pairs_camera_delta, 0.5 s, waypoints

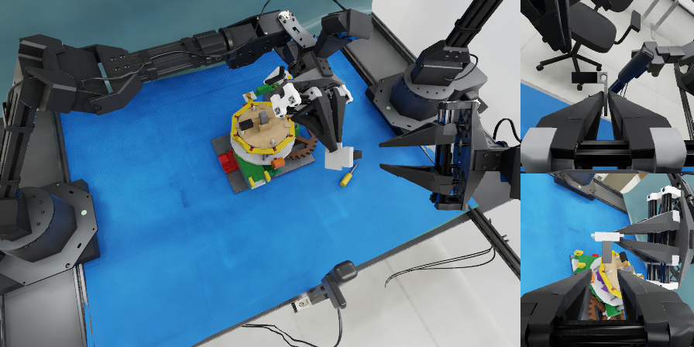R 196 -26 437, -96 0 29, -6 -97 -23, 25. L 112 -46 447, 38 91 -15, -72 19 -67, 2. Camera 646, 2 -46 -89

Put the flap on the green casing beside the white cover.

R: position x=-28 y=-3 z=+10 rotation rx=+0.9 ry=+0.0 rz=+1.7 grip=+2 | L: rotation rx=+0.0 ry=+0.1 rz=+0.1 grip=-2
